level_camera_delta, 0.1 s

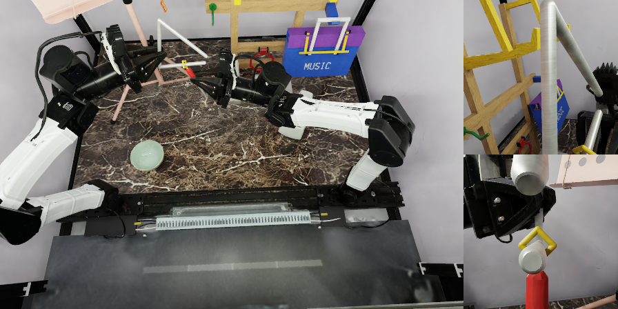R -92 511 421, -97 -22 14, 15 1 99, 12. L -166 439 431, 90 -13 42, 43 16 -89, 8. Camera 878, -1 92 38, 100 1 0

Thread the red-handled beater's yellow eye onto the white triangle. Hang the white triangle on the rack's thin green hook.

R499498500500500501488 L500500500500500500492
